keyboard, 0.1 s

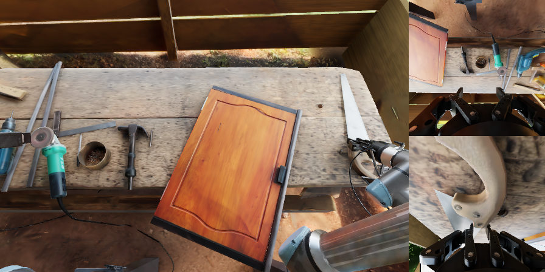R 638 785 363, -2 74 67, -100 0 -3, 35. L -422 391 189, 1 87 49, -100 2 -1, 88. Camera 814, 0 90 44, 100 0 0

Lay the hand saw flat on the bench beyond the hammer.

R> r5 x35
